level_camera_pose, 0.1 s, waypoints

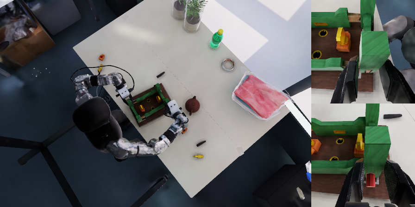R 62 1191 318, -43 50 75, 87 0 50, 26. L -158 1186 321, 42 61 -67, -85 1 -53, 26. Camera 1257, -1 97 26, 100 1 0
R515798329457550575587500550026 L461796330542561433415501447026

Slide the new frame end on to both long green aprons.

R515798329456550575586500550000 L462797331541561433415500448000
